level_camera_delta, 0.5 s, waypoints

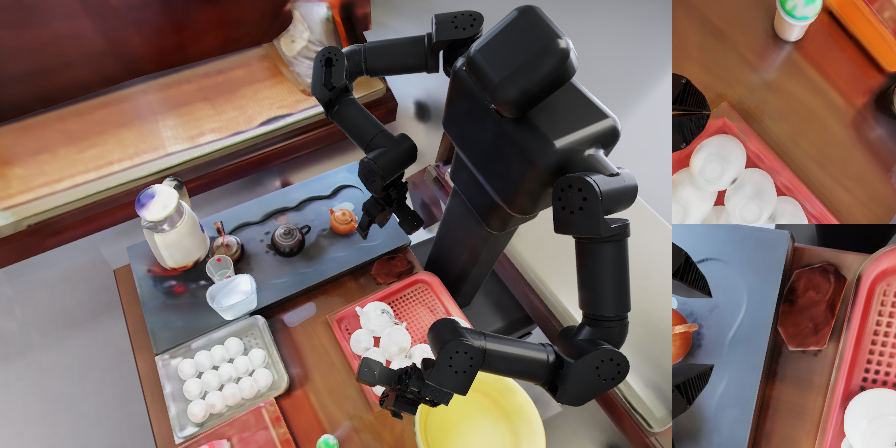R 101 1078 690, -12 99 3, -77 -7 -64, 58. L 118 1112 231, -25 97 7, 30 1 96, 0. Camera 1223, 0 83 55, 100 0 0

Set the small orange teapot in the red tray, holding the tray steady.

R477496526518478507501 L507506500500500499500
